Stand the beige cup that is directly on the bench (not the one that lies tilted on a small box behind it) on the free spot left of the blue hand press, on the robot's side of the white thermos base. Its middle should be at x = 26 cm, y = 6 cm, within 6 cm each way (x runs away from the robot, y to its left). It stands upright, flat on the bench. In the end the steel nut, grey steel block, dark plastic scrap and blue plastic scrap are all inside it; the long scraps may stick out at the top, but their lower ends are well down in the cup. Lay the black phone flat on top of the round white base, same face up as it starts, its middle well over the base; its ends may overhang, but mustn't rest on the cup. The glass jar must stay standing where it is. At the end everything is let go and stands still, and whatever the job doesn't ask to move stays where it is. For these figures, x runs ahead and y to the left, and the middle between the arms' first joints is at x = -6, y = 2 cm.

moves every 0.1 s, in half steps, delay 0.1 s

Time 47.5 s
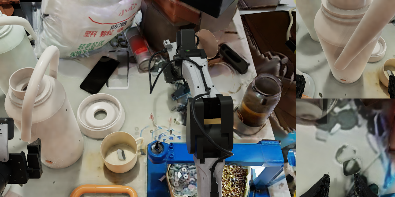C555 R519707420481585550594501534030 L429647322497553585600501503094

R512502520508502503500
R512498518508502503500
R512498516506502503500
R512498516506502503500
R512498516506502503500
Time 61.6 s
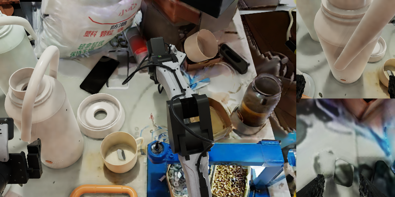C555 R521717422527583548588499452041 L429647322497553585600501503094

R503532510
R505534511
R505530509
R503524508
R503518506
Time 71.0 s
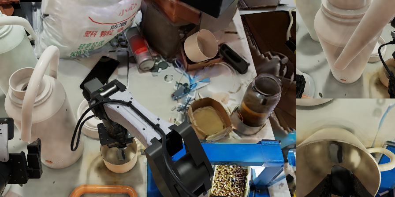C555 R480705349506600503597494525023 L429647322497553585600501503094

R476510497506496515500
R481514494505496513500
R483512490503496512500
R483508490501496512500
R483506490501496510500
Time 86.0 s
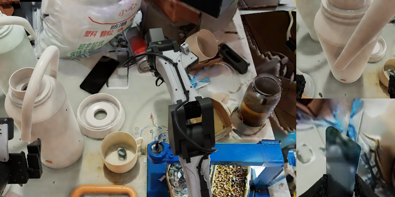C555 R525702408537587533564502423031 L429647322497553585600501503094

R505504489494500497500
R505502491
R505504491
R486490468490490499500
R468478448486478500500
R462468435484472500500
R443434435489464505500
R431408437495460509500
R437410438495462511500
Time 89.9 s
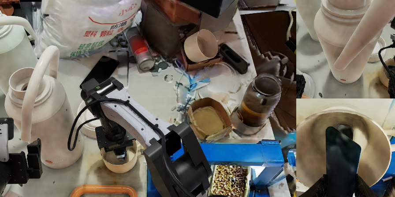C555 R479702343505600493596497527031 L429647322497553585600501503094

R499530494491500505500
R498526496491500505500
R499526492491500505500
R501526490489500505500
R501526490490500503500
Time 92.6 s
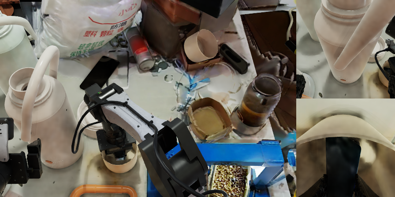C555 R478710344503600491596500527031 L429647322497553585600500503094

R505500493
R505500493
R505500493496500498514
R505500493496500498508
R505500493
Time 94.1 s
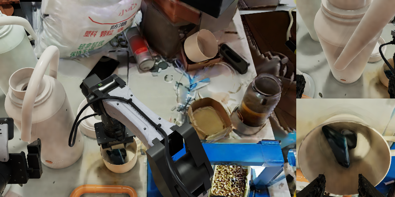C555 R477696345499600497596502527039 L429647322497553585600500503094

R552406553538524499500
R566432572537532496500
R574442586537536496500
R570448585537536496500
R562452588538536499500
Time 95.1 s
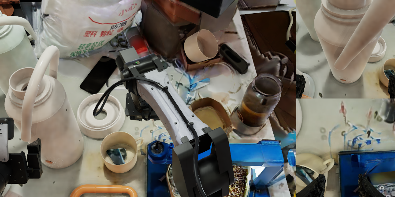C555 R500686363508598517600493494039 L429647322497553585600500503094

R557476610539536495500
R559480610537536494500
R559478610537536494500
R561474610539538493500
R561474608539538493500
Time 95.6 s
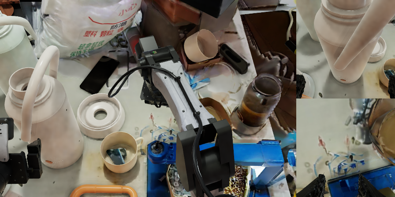C555 R512688377515596524596492474039 L429647322497553585600500503094

R562472606539538493500
R564474606537538490500
R568472607537538490500
R568472605537538490500
R570478601537538490500
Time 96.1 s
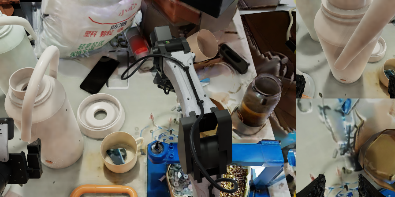C555 R523689391524593529589492454039 L429647322497553585600500503094

R570482601537538490500
R568486601538538488500
R561502596536534488500
R554518589533530490500
R545526582531528490500
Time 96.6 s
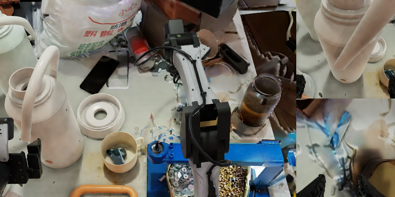C555 R535694404533589531578493438039 L429647322497553585600500503094

R534510573529522491500
R524504565529516491500
R517498556529512493500
R516498552529510493500
R517508546523510493500
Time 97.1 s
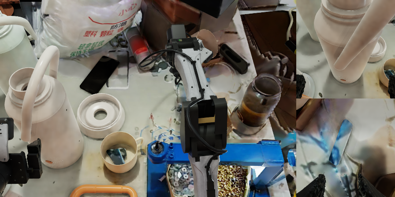C555 R538702411536588532574495433039 L429647322497553585600500503094

R517512540521510492500
R516508538519510492500
R516506536519510492500
R516504536519510492500
R516504534519508492500
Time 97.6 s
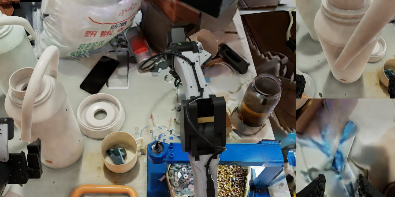C555 R538706413536587534573496432039 L429647322497553585600500503094

R516506532517508492500
R517502530517508492500
R517494530517508492500
R515490530517508492500
R515488528517508492500
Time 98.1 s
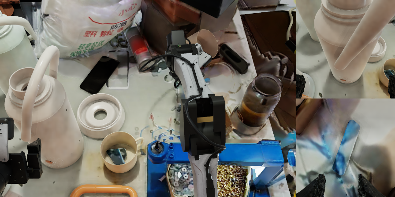C555 R538709413536587534573497432039 L429647322497553585600500503094

R515488528517508492500
R515488528517508492500
R515488528517508492500
R515488526517508492500
R513490524515508494500
R512490520513506493500
R510488521513506495500
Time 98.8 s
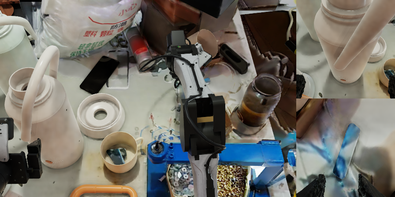C555 R539709414537586535572497431039 L429647322497553585600500503094

R510488521513506495500
R510488521513506495500
R510490521513506495500
R510488521513506495500
R510488519513506495500
R510488521513506495500
R510488519513506495500
R510488521513506495500
R515510524513506493509
R519526524513506493509
R523538525511506493506
R519528524511504493500
R517518528513504493500
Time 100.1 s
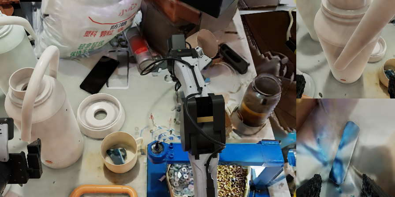C555 R540714414538586534571496430048 L429647322497553585600500503094

R515510528515504494500
R515510530515504494500
R515512526513504493500
R515514524511504493500
R515512522511502493500
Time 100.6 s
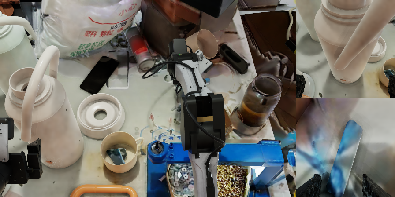C555 R541719415539585535571497429048 L429647322497553585600500503094

R515510522511502493500
R515508522511502493500
R514508516509502493500
R512508514507502493500
R511508511507502495500
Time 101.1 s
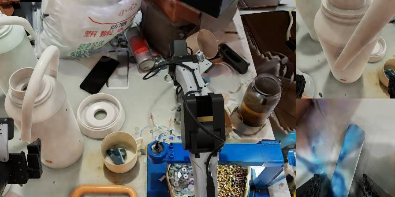C555 R542720417539584537570499429048 L429647322497553585600500503094

R511508509505502495500
R509508509505502495500
R509508507503502494500
R509508507503502494500
R509508507503502494500
R509506507503502494500
R509506507503502494500
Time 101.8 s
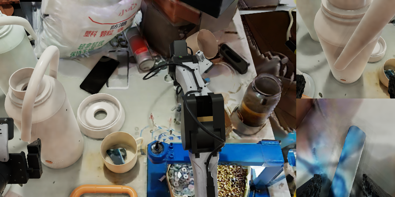C555 R542720418540584538570499429048 L429647322497553585600500503094

R509506507
R507508507
R507508507
R507508507
R507508507
R507506507
R505506505
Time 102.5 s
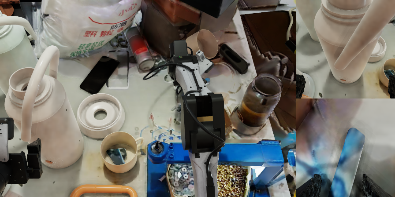C555 R543720418541583538570499428048 L429647322497553585600500503094

R504506502
R502506502
R502508500
R502508500
R502508500
R500508500
R500508500
R500508500
R500506500
R500506498
R500504500500500500495
R500500500500500500495
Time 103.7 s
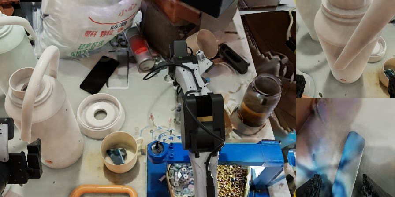C555 R543720419542582539569499428047 L429647322497553585600500503094

R500500500500500500493
R500500498498500500493
R498500498498500500493
R500500498498500500493
R500500496498500500493
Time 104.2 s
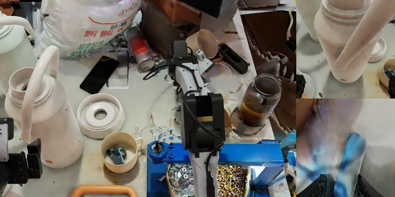C555 R543720419542582540569499428035 L429647322497553585600500503094

R498500496498500500493
R500500496498500500493
R500500496498500500493
R499460492500500500493
R499420490504500502493
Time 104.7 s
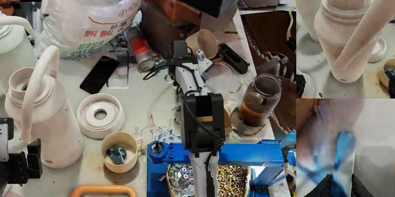C555 R543720419542581540569500428023 L429647322497553585600500503094

R502382486508500503493
R502344484512500503495
R499346490514500502495
R496356503520500502506
R494340501522498503500
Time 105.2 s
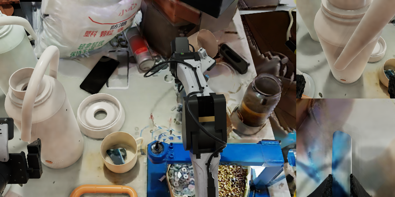C555 R544714416543583537569497428020 L429647322497553585600500503094

R495326489520498502500
R495336491520498502500
R495352495522500503500
R495402495516500502500
R495442495508500503500
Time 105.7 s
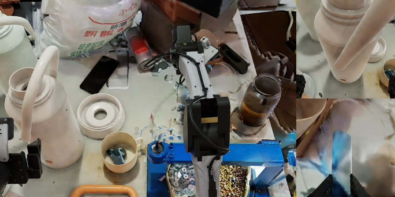C555 R544702416542581540569500428020 L429647322497553585600500503094

R495462495506500503500
R494470497
R494476497504500502500
R494482499
R496486500
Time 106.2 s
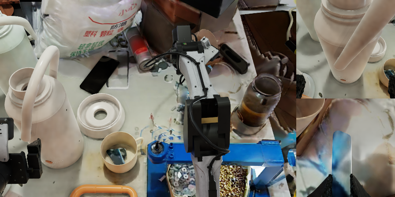C555 R544702415542582539569499428020 L429647322497553585600500503094

R496490500502500502500
R494496499
R494496503
R496494503
R494490503
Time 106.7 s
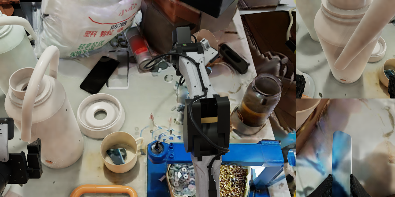C555 R544704415542582538569498428020 L429647322497553585600500503094

R494488503
R495484507506500503500
R495482507506500503500
R495480507506500503500
R495476509508500501500
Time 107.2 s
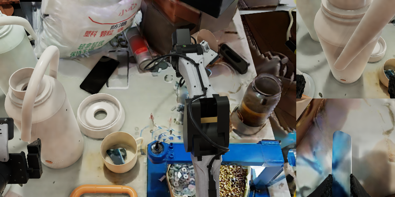C555 R545706414542583536569496428020 L429647322497553585600500503094

R495470509510500501500
R495470509510500501500
R495470509510500503500
R495470509510500503500
R495470509510500503500
R495470509510500501500
R495470509510500501500
R473464489503490504500
R451456470499482506500
R429446453495472507500
R433422470503476508500
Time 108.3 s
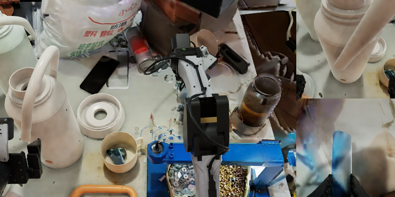C555 R544711410542585531571491430020 L429647322497553585600500503094

R419402470507472509500
R416404460505470511500
R413416439497466510500
R427426453497472510500
R425428451497472510500
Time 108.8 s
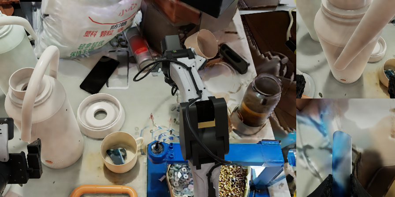C555 R533704403535587534580491441020 L429647322497553585600500503094

R425432441493470511500
R416430427489466511500
R429430441493472509500
R427430439493472511500
R428436431491470511500
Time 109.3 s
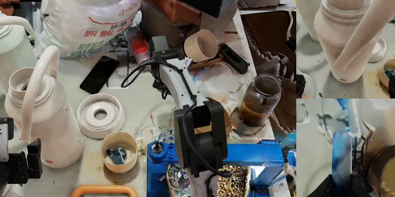C555 R522700396527590533589490455020 L429647322497553585600500503094

R421436418487468510500
R432438431491472511500
R432434429493472511500
R433436423491472511500
R426434413487468510500
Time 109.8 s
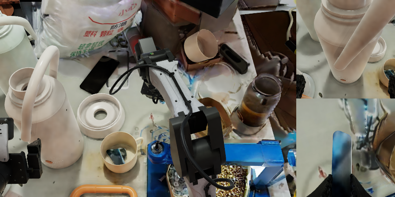C555 R512696388520593529594489469021 L429647322497553585600500503094

R436438428491472511500
R437438422489472511500
R441436418489472511500
R435430408486468512500
R441432418490474513500
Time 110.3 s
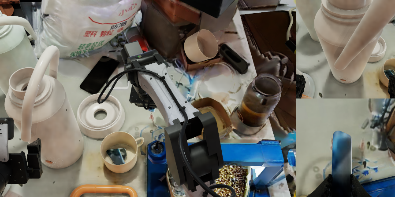C555 R502694378515596523598489484021 L429647322497553585600500503094

R444430415490474513500
R446430411490472513500
R442428400488468513500
R450432413490474513500
R455434408488474513500
